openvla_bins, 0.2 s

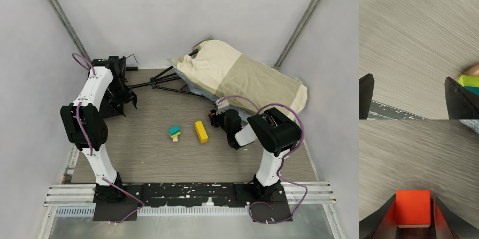R 174 -26 970, -37 -58 72, 91 -36 18, 33. L -237 -43 849, 3 50 87, 77 -57 30, 62. Camera 854, -3 -49 -87

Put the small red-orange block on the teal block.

128 128 128 128 128 129 39 128 128 128 128 128 128 182
